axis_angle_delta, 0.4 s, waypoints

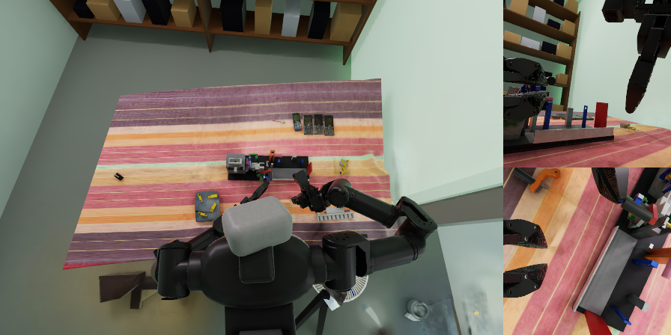R 271 -217 97, 24 12 -96, 42 -91 -1, 23. L 342 -74 108, 68 -72 13, 2 -15 -99, 7. Camera 66 0 1286, 30 0 -96, -5 -100 -2

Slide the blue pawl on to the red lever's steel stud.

right position: 0.0 0.0 0.0; rotation: 0.27 0.95 0.16 0.1; gripper: 2.4
left position: 0.0 0.1 -0.2; rotation: 0.16 0.33 -0.93 1.4; gripper: 0.0
